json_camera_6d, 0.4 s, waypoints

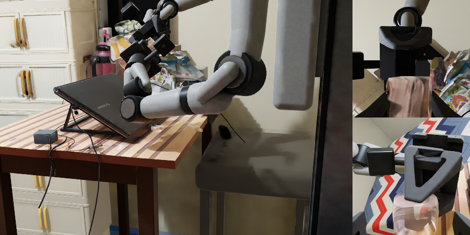R -77 -220 1157, 5 44 -90, -77 59 24, 69. L -76 -199 1133, 21 -60 77, 65 68 35, 31. Camera 307, -1 -97 -24
{"right": {"position": [-0.077, -0.220, 1.157], "rotation": [-0.636, -0.681, -0.364, -0.771, 0.588, 0.245], "gripper": 0.069}, "left": {"position": [-0.076, -0.199, 1.133], "rotation": [0.734, -0.427, -0.528, 0.647, 0.676, 0.352], "gripper": 0.031}}

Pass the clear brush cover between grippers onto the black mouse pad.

{"right": {"position": [-0.078, -0.212, 1.142], "rotation": [-0.639, -0.679, -0.361, -0.768, 0.590, 0.249], "gripper": 0.070}, "left": {"position": [-0.077, -0.201, 1.133], "rotation": [0.737, -0.423, -0.528, 0.641, 0.684, 0.347], "gripper": 0.017}}
